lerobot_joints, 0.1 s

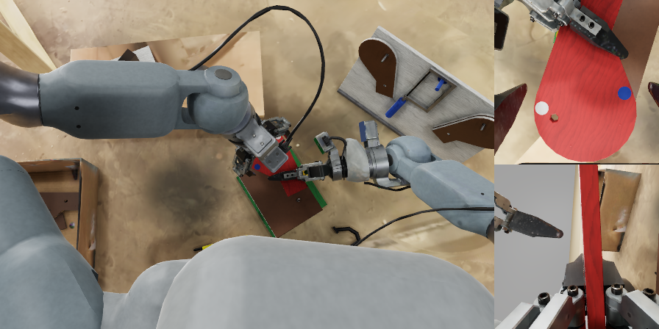R joints -32 49 -50 69 81 -33 -66, 270 2 235, -25 97 -8, 19 -4 -98, 8. L joints -14 -48 77 -113 -9 25 48, 309 10 267, -6 -34 -94, -77 61 -17, 100. Camera 103 41 1190, 20 2 -98, 11 -99 0
{"right_j1.pos": -31.7, "right_j2.pos": 49.0, "right_j3.pos": -49.9, "right_j4.pos": 68.8, "right_j5.pos": 81.3, "right_j6.pos": -33.2, "right_j7.pos": -66.1, "right_grip.pos": 8, "left_j1.pos": -13.8, "left_j2.pos": -47.7, "left_j3.pos": 76.7, "left_j4.pos": -113.4, "left_j5.pos": -8.8, "left_j6.pos": 25.1, "left_j7.pos": 48.4, "left_grip.pos": 99}

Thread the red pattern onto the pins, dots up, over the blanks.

{"right_j1.pos": -31.7, "right_j2.pos": 49.0, "right_j3.pos": -49.9, "right_j4.pos": 68.8, "right_j5.pos": 81.3, "right_j6.pos": -33.2, "right_j7.pos": -66.1, "right_grip.pos": 0, "left_j1.pos": -12.6, "left_j2.pos": -48.6, "left_j3.pos": 77.2, "left_j4.pos": -112.4, "left_j5.pos": -8.3, "left_j6.pos": 25.2, "left_j7.pos": 47.4, "left_grip.pos": 100}
